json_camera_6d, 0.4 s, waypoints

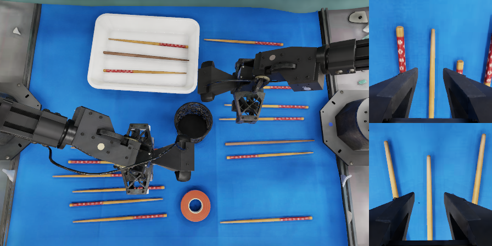R 147 -58 653, 0 21 98, 3 -98 21, 28. L -105 96 616, -3 21 98, 0 98 -21, 24. Camera 665, 2 -21 -98
{"right": {"position": [0.147, -0.058, 0.653], "rotation": [-1.000, -0.025, 0.007, 0.026, -0.978, 0.209], "gripper": 0.028}, "left": {"position": [-0.105, 0.096, 0.616], "rotation": [0.999, 0.006, 0.031, 0.001, 0.978, -0.211], "gripper": 0.024}}

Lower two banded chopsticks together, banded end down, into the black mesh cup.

{"right": {"position": [0.142, -0.051, 0.684], "rotation": [-1.000, -0.027, -0.002, 0.026, -0.977, 0.210], "gripper": 0.028}, "left": {"position": [-0.100, 0.105, 0.647], "rotation": [1.000, 0.011, 0.020, -0.007, 0.977, -0.211], "gripper": 0.025}}
